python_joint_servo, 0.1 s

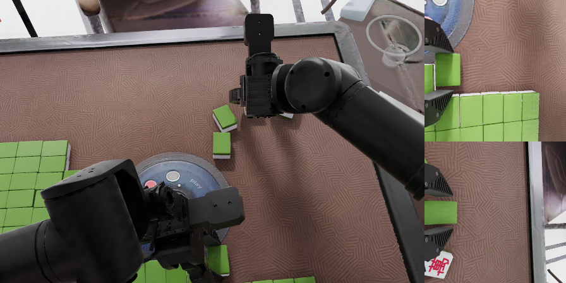R joints -68 -17 69 -55 -106 38 -51, 666 -95 30, 51 -2 -86, -4 -100 0, 48. L joints -58 39 -70 -127 28 80 -43, 324 13 27, -5 -35 -94, -100 -2 6, 56. Camera 161 28 752, 49 -3 -87, -7 -100 0
right.servo_j([-1.191, -0.294, 1.212, -0.967, -1.844, 0.659, -0.898])
right.gripper.move(0.048)
left.servo_j([-1.008, 0.678, -1.228, -2.210, 0.490, 1.395, -0.750])
left.gripper.move(0.056)

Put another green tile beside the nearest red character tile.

right.servo_j([-1.192, -0.289, 1.212, -0.957, -1.846, 0.665, -0.895])
right.gripper.move(0.003)
left.servo_j([-1.085, 0.624, -1.260, -2.029, 0.530, 1.344, -0.904])
left.gripper.move(0.064)
